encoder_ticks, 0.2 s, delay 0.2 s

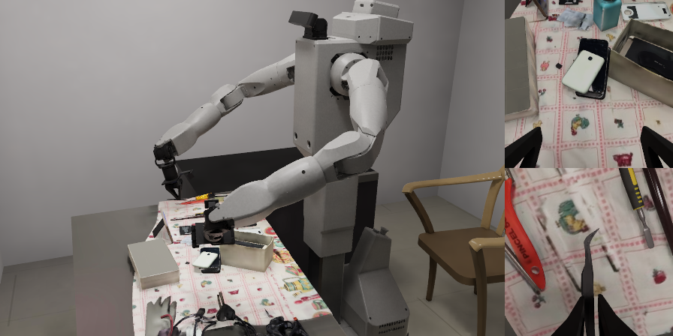R joints -57 -43 82 70 16 38 74, 589 -260 63, -24 11 -97, 45 89 -1, 11. L joints 57 55 -75 -58 36 -21 83, 614 367 177, -15 -73 -67, -98 21 0, 81. Camera 974 1695 913, -33 -88 -34, -94 35 0
1398,1558,2982,2840,2228,2475,2887,11,2696,2677,1200,1385,2454,1805,2988,81

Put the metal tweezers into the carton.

1386,1545,2975,2881,2197,2449,2917,0,2694,2678,1199,1382,2450,1805,2984,81
